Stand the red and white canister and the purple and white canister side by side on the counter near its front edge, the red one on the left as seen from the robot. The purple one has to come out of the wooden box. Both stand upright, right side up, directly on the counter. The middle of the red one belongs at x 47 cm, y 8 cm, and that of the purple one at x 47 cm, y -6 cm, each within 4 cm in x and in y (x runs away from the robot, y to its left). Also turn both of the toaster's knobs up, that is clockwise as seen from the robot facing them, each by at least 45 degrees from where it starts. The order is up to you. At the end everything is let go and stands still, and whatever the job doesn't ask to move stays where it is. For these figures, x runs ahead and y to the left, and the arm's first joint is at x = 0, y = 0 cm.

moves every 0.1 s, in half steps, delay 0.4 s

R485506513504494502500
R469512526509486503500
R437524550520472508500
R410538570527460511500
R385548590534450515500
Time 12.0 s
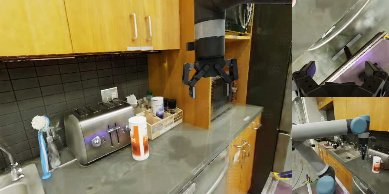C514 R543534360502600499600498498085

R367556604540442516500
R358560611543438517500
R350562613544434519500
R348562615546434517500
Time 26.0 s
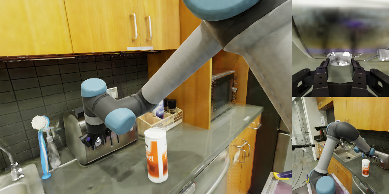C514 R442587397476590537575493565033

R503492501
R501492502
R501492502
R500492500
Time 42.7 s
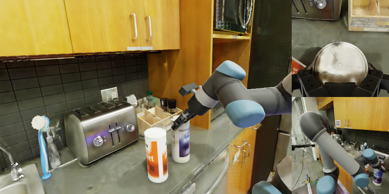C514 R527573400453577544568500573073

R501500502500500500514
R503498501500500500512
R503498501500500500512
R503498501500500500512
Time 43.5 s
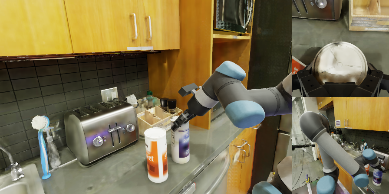C514 R527573400453577544568500573085

R539390464
R539390464
R532408469
R525426476
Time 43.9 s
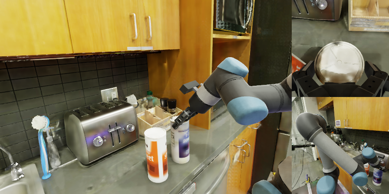C514 R529567398453577544568500573085

R518450483
R510468491
R507482496
R502488499
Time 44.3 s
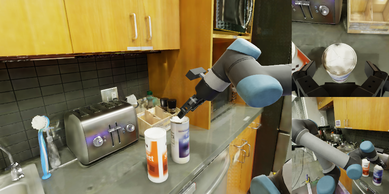C514 R533555394453577544568500573085

R501492502
R501494502
R501496502
hold
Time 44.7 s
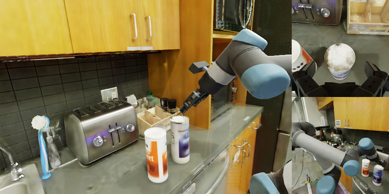C514 R534552393453577544568500573085

hold
hold
hold
hold
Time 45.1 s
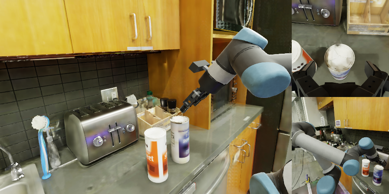C514 R535551393453577544568500573085

hold
hold
hold
hold
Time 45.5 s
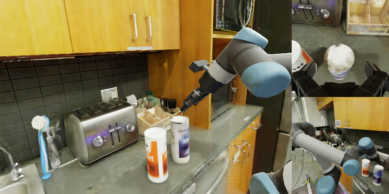C514 R535551393453577544568499573085

hold
hold
hold
hold
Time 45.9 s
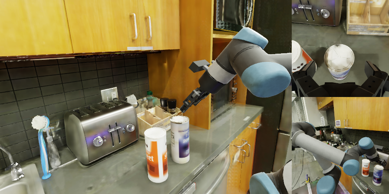C514 R535551393453577544568499573085

hold
hold
hold
hold
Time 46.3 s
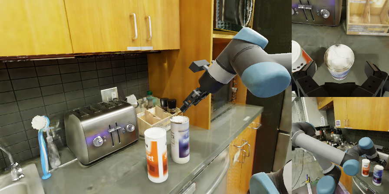C514 R535551393453577544568499573085

done
